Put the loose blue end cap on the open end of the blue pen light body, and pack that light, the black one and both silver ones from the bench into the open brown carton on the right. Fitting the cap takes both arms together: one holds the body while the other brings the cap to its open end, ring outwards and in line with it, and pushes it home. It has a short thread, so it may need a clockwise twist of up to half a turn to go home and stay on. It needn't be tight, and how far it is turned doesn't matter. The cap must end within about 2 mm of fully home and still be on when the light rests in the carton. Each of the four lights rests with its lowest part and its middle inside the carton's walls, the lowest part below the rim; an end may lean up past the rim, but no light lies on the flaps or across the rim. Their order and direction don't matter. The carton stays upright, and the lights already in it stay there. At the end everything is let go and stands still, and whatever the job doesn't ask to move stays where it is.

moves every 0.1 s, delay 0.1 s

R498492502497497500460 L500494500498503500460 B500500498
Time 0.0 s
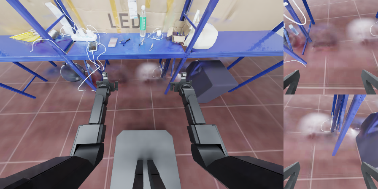C561 R575629349508554584599487499099e583606233 L437629350489553584599513505099e433606232

R495484506493493501460 L504487502497508499460
R495466513493490501460 L501476504498511499460
R498453519493489499469 L499468506498513500464
R496450519493488499485 L500463509498513500480
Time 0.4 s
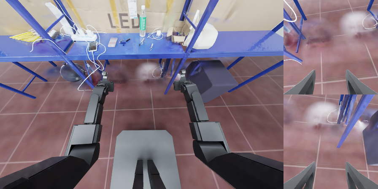C561 R572624350497568573599491513037e587603239 L439626349503561579599510489034e428603234

R492455517492487500500 L500462509498513500495
R494458516491488499500 L500464508498514500500
R495458516491488499500 L498466507498513500500
R491462517490488500500 L498467507498513500500
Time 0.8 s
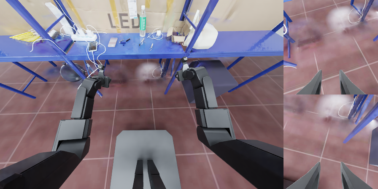C561 R567608354483579559595496532032e592597254 L439616350519567572595506469028e418598240

R490469517489488499500 L501468507497513500500
R485476518491499499500 L501472507496512500500
R483479519494511499500e491485532 L503476508497512500500
R476487512497507501500e494489522 L502488506497508500500
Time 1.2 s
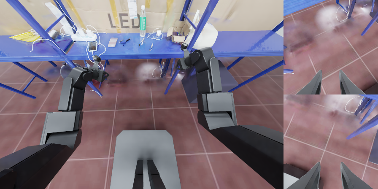C561 R565597361485586549596501529032e592590268 L440604351533569564588502452028e411592246

R468489511498505499500 L507488506498506500500
R470487514497511500500 L514483506498507499500
R463485515498507502500 L513479508500506499500
R466485515498507499500 L517478512502505500500
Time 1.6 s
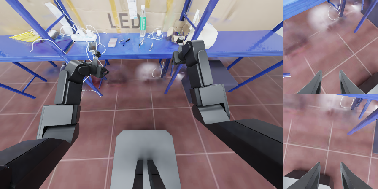C561 R555592364490587547598502518032e588586276 L443599353539571559584499446028e409590252

R471488515496510497500 L524480511502505499500
R484489515497508494500 L526481511502504499500
R487488515498507495500 L527482510502504498500
R486493511497509498500 L526483509502504498500e503494516
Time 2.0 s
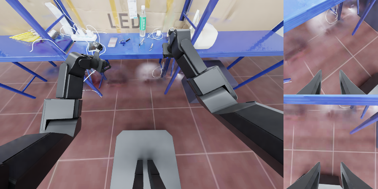C561 R542586369495589546600503504032e588572291 L448592356541570558582500442028e411588258

R487495511497507496500 L524483509503503499500e501492515
R488493511498506497500 L519486507503504501500
R492496507498504498500 L514489504502503500500
R488498505498502499500 L512489504
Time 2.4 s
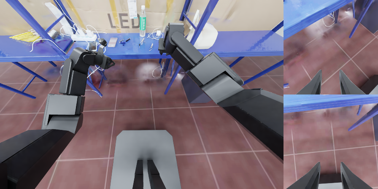C561 R537583373502590543600501492032e586560300 L455588359544568558580499440028e412586263

R490498505499502499500 L514491503
R490497505499502499500e494479512 L516490503502503499500e499494508
R490497504498502500500e495476512 L514489503503503499500e496492508
R497493507500502497500 L511490503502503501500
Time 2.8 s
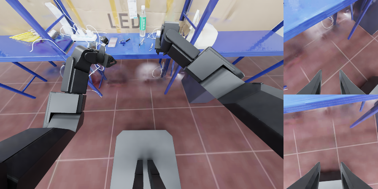C561 R533583373503591541599501489032e583555303 L459587360546567558579498439028e413585265

R498495507500503499500 L507490503
R493499504499502499500 L509490503
R492499503e494484508 L508493502
R496498503e498484506 L506494501
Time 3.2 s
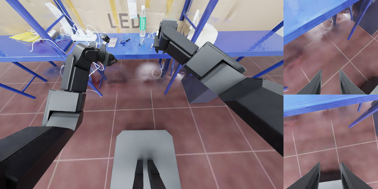C561 R532582375504592539599502485032e581551305 L459585361546568558579499439028e412584266

R504495505501500497500 L506495501
R504498503 L506495501
R504499503 L506495500
R504499503 L505495500
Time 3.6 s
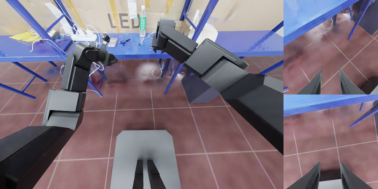C561 R530582375504592539599501486032e581548306 L460585361546567558579499439028e412584266

R503499502 L504497500
R502499501 L503498500
hold
hold
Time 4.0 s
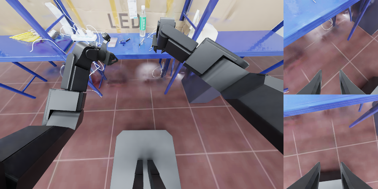C561 R531581375505592540599501486032e580548307 L461584361546567558578500438028e412584267

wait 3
B504503501
B508505501
B513508501
B516510501
B518511501
B518511500
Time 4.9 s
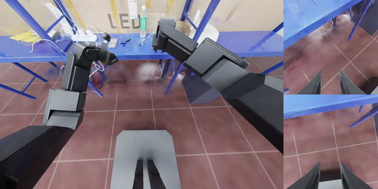C561 R526579375505592540599501487032e577545307 L457581361546567558579500439028e409581266

B518511501
B518511501
B518511501
B518511501
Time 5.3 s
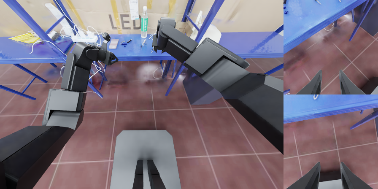C561 R530578374505592540599501487032e581545306 L461581359546567559579500439028e413581264

B518511501
B518511501
B518511501
B518511501
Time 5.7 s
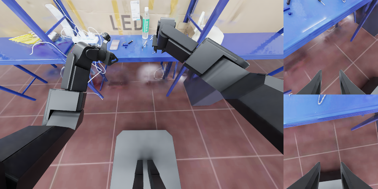C561 R526581376504592540599501487032e577547308 L457583361545567559579500439028e409583265

B518511501
B518511501
B518511501
B518511501
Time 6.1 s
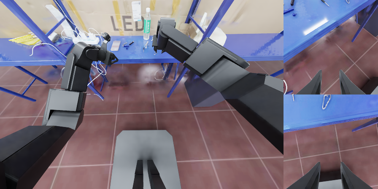C562 R530583375505592540599501486032e580549306 L460585360546567558579500438028e412585266

B518511501
B518511501
B518511501
B518511501
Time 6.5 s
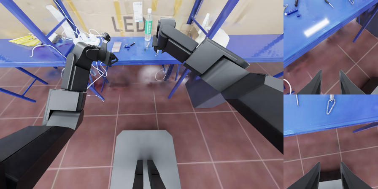C561 R527582376505592540599501486032e578548308 L458584362546567558579500438028e409584267

B518511501
B517511501
B517511501
B517511501
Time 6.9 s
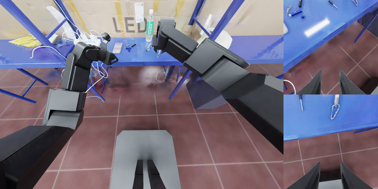C560 R526582379505592540599501487032e577549310 L457585364546567559579500439028e409585269

B518511501
B518511501
B518511502
B518511502
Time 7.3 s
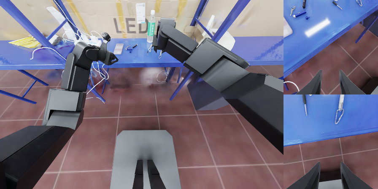C560 R526582377505592540599501487032e577549309 L457585362546567559579500439028e409585267

B518511501
B518512501
B518511501
B518511501
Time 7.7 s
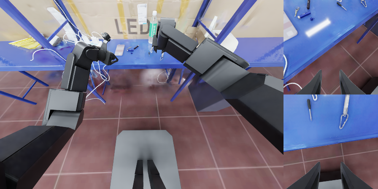C561 R528582377504592540599501489032e580548309 L458584361545567559580500440028e412584265

B518511501
B518511501
B518511501
B518511501
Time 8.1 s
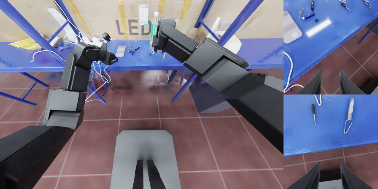C561 R526578374505592540599501487032e577545306 L457580359546567559579500439028e409580264

B518511501
B518511501
B518511501
B518511501
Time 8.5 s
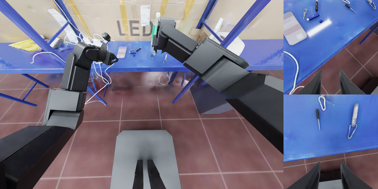C561 R526577378505592540599501487032e577544310 L457579363546567559579500439028e409579268

B518511502
B518511501
B518512501
B518512501
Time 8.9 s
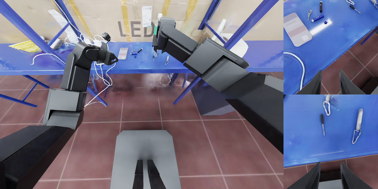C561 R530582377505592540599501487032e581548309 L460584362546567559579500439028e413584267

B518511501
B518511501
B518511501
B518511501
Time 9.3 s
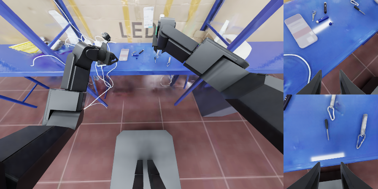C561 R528582376505592540599501486032e578548308 L458584361546567558579500438028e410584267

B518511501
B518511502
B517511502
B517511501
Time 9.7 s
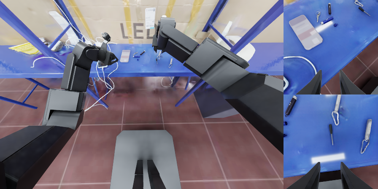C561 R528581376505592540599501486032e578548308 L458584362546567558579500438028e410584268

B517511501
B518511501
B518511501
B518511501
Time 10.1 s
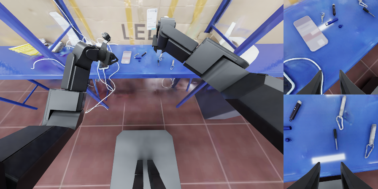C560 R528582378505592539599501485032e577548308 L458584364547567558578500437028e409584270

B518511501
B518511501
B518511501
B518511501
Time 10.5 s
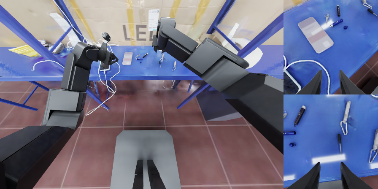C561 R526581378505592540599501487032e577548310 L457583364546567559579500439028e409583269

B518511501
B518511501
B518511501
B518511501
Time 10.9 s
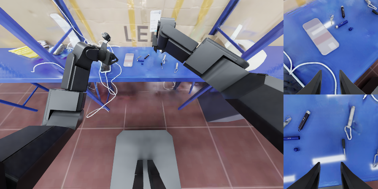C561 R533579378505592540599501487032e583546310 L464581364546567558579500439028e415581269

B518511501
B518511502
B518511502
B518511501
